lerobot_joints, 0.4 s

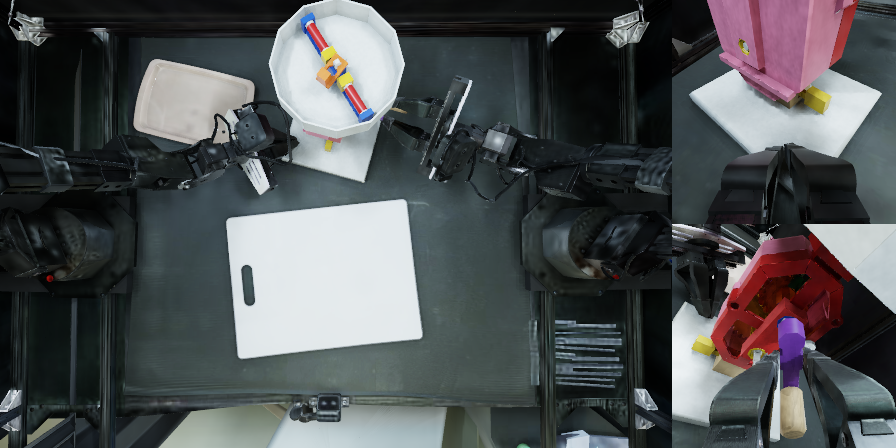R joints -37 3 58 -17 -55 -31, 211 -93 153, 36 92 -15, 76 -20 62, 17. L joints 26 16 49 -3 -35 2, 195 70 28, 37 -76 -54, -90 -44 0, 0. Camera 15 -8 701, 3 -1 -100, 0 -100 1
{"right_j1.pos": -37.2, "right_j2.pos": 2.8, "right_j3.pos": 58.4, "right_j4.pos": -17.1, "right_j5.pos": -55.0, "right_j6.pos": -30.8, "right_grip.pos": 28, "left_j1.pos": 25.8, "left_j2.pos": 16.4, "left_j3.pos": 49.5, "left_j4.pos": -2.7, "left_j5.pos": -35.0, "left_j6.pos": 2.4, "left_grip.pos": 0}

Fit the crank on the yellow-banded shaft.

{"right_j1.pos": -36.8, "right_j2.pos": 2.8, "right_j3.pos": 58.1, "right_j4.pos": -16.8, "right_j5.pos": -54.5, "right_j6.pos": -31.2, "right_grip.pos": 0, "left_j1.pos": 26.2, "left_j2.pos": 17.2, "left_j3.pos": 49.3, "left_j4.pos": -2.9, "left_j5.pos": -33.5, "left_j6.pos": 2.5, "left_grip.pos": 0}
